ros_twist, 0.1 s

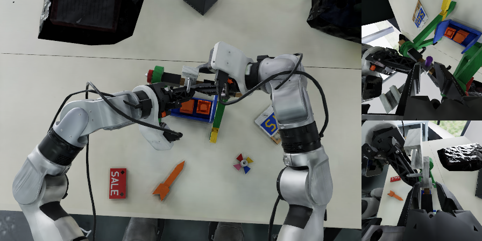R 381 10 211, 8 86 -51, 99 -11 -3, 30. L 352 31 196, 45 -65 -62, 4 70 -71, 25. Camera 145 19 834, 24 2 -97, 10 -100 0

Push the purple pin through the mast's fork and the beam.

right_twist: {linear: {x: 0.003, y: -0.003, z: -0.005}, angular: {x: 0.00, y: 0.00, z: 0.00}}
right_gripper: {position: 0.033}
left_twist: {linear: {x: 0.000, y: 0.000, z: 0.000}, angular: {x: 0.00, y: 0.00, z: 0.00}}
left_gripper: {position: 0.027}
